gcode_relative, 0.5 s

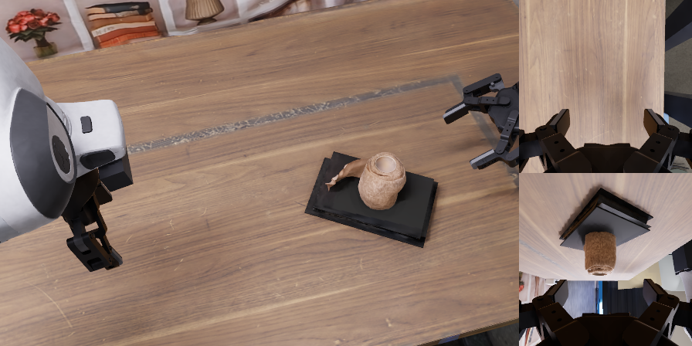R 536 -392 141, 0 87 -50, -100 0 0, 85. L 469 141 231, 0 -21 -98, -100 1 -1, 85. Camera 48 68 888, 56 -16 -81, -27 -96 0

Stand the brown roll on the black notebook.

M2
